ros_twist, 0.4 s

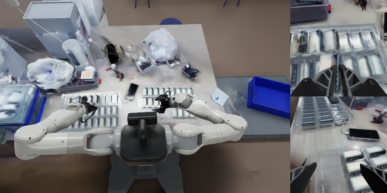R 322 -89 139, 20 73 -66, 97 -25 2, 78. L 328 382 141, 52 -12 -85, -11 -99 8, 6. Camera -164 -14 1232, 46 0 -89, -3 -100 -2

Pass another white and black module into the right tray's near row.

right_twist: {linear: {x: 0.008, y: 0.225, z: 0.062}, angular: {x: 0.01, y: 0.01, z: -0.23}}
right_gripper: {position: 0.080}
left_twist: {linear: {x: 0.001, y: -0.274, z: 0.011}, angular: {x: 0.00, y: 0.01, z: -0.26}}
left_gripper: {position: 0.000}
